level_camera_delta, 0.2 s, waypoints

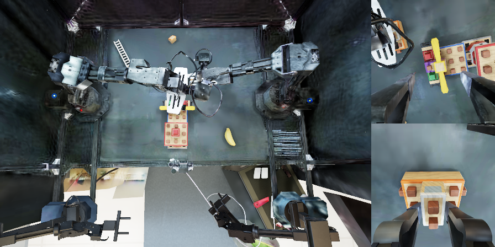R 80 976 390, -3 96 26, -100 -3 -1, 31. L 2 735 235, 31 95 4, -18 10 -98, 53. Camera 1035, 1 98 19, 100 -1 0

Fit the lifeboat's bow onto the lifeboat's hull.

R500500500499500499489 L518507570507509504501
